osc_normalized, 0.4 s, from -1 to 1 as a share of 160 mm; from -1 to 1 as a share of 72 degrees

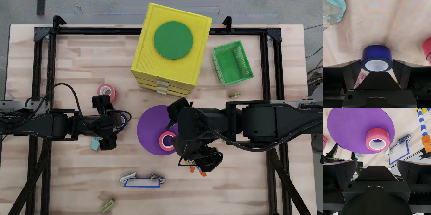R -50 -48 195, -29 52 -80, -87 -49 -1, 78. L 3 154 26, 8 -49 -87, 99 17 0, 57. Camera 1 3 699, 8 -2 -100, 0 -100 2

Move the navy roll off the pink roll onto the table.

[0.000, 0.000, 0.000, 0.000, 0.000, 0.000, -1.00, 0.000, -0.002, -0.010, 0.000, -0.001, 0.005, -0.89]
